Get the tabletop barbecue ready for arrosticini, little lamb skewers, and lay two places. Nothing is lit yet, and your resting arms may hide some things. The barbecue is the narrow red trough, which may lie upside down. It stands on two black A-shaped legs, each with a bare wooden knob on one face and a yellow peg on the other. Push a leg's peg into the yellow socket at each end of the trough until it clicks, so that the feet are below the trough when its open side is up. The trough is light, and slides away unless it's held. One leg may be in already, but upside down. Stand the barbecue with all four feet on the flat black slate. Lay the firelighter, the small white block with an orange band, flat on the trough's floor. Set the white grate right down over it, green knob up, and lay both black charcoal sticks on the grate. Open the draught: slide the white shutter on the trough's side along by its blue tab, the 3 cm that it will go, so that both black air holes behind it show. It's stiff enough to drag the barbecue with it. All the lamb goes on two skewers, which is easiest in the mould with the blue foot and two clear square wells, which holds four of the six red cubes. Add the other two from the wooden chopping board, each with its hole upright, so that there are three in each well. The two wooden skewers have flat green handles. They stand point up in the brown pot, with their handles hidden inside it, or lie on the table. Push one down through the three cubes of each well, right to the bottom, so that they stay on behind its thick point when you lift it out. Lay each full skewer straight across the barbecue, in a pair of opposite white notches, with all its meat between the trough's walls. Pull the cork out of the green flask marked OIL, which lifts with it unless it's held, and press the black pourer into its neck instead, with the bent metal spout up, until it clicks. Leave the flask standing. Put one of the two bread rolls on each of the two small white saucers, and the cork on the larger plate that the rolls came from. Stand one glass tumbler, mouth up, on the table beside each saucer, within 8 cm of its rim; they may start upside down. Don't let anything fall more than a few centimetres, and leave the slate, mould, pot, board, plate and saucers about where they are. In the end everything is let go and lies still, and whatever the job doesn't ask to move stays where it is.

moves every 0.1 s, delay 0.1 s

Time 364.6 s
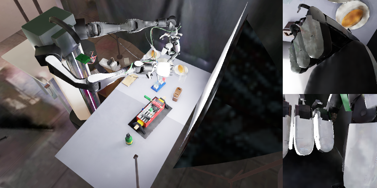C555 R545735471532542585405508531009 L549729493473528408553584510079

R486517484491491502494 L496492465495492505500
R490512489495494502494 L497495477497496503500
R485510490496494502494 L497494475497496503500
R478512490494492503494 L498494469496492504500
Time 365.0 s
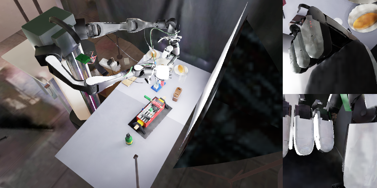C555 R541739466523552582403510521009 L548727482482521404546588511079

R474514488493490503494 L496493464495492504500
R482510490496494502494 L496495474497497502500
R479509490496494501494 L496495474497497502500
R472510490494491501494 L498495468496492504500
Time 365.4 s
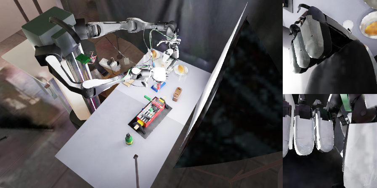C555 R533744463513559579401508510009 L547724470492515401540591510079

R466510490494489502494 L495494463495492505500
R477507492497493502494 L495496475497496503500
R476506490497493500494 L495495473497496503500
R470507488495491499494 L497495468496493504500
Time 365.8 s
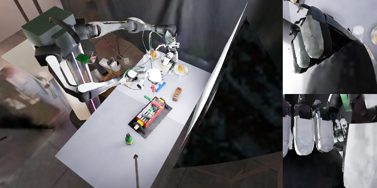C555 R523746460503565576400507497009 L546722459502509400534594509079

R464508487494489499494 L495495463495493505500
R475506490497493500494 L495496474497496503500
R475506489497493499494 L494495472497496503500
R470507487496490498494 L496495467496492504500
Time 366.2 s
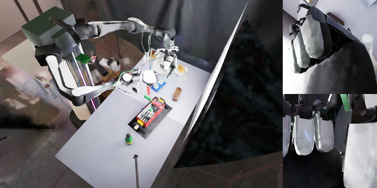C555 R512749456495570571402508485009 L545720447512504401527596507079

R465508485495489498494 L494495463495492504500
R476506489498493499494 L494497474496497502500
R476507488498493499494 L492496472496497503500
R473507485497490497494 L495495467496492505500
